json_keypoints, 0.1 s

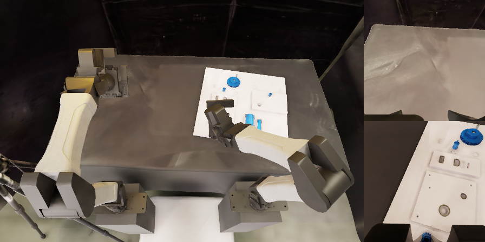R 271 -115 31, 71 4 -71, 6 -100 0, 12. L 333 248 212, 72 0 -69, 0 -100 0, 73. Camera -145 14 821, 51 0 -86, -1 -100 -1
{"right": {"points": [185.8, -120.1, 115.6, 269.9, -99.4, 31.0, 271.7, -131.4, 31.0]}, "left": {"points": [246.9, 247.7, 295.5, 333.6, 201.3, 212.5, 333.3, 294.4, 212.3]}}

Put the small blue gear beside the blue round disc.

{"right": {"points": [185.3, -120.4, 124.7, 269.5, -105.1, 39.9, 270.7, -125.1, 39.8]}, "left": {"points": [247.0, 247.7, 295.6, 333.6, 201.2, 212.4, 333.3, 294.3, 212.2]}}
